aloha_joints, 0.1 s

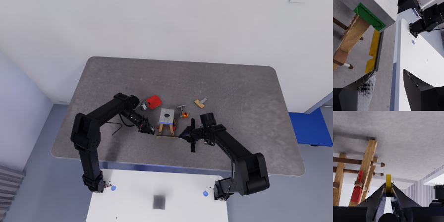R joints 17 83 45 -26 -45 115, 252 -96 92, 7 77 -64, -100 1 -9, 6. L joints -19 112 81 -70 60 49, 258 49 129, -40 -79 -47, -69 -8 72, 36. Camera -108 -41 973, 50 3 -86, 5 -100 0
[-0.329, 1.955, 1.416, -1.225, 1.053, 0.854, 0.41, 0.294, 1.456, 0.791, -0.458, -0.793, 2.016, 0.07]

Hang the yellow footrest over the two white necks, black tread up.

[-0.330, 1.959, 1.415, -1.228, 1.052, 0.853, 0.41, 0.309, 1.525, 0.834, -0.438, -0.797, 2.111, 0.00]
